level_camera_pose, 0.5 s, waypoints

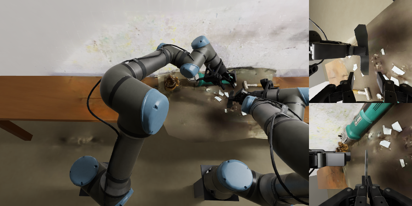R 400 792 512, -62 67 41, 61 74 -28, 5. L 387 765 571, 61 74 -28, -67 67 31, 51. Camera 953, -1 85 53, 100 1 0
R600698378438567541561574472005 L597691393561574472433567531051

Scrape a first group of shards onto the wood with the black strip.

R600698378438567541561574472000 L552689423556582485426557536050
